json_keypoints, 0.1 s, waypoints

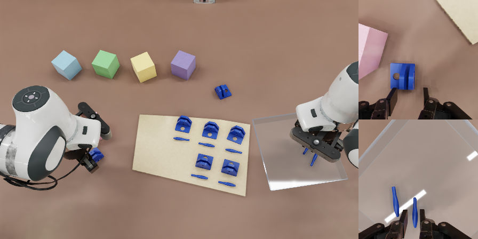R 377 -301 19, 0 0 -100, 58 81 0, 20. L 300 336 24, -1 0 -100, -69 -73 1, 41. Camera 2 13 876, 46 7 -88, 5 -100 -5
{"right": {"points": [376.6, -300.7, 139.4, 365.0, -317.1, 19.4, 388.1, -284.9, 19.3]}, "left": {"points": [301.4, 336.0, 143.9, 279.1, 313.5, 24.2, 321.0, 357.8, 23.6]}}

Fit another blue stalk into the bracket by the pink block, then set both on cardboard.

{"right": {"points": [377.5, -301.0, 138.2, 365.2, -316.5, 18.1, 388.5, -284.0, 18.2]}, "left": {"points": [301.9, 336.5, 144.1, 280.7, 314.9, 24.1, 322.6, 358.3, 24.0]}}
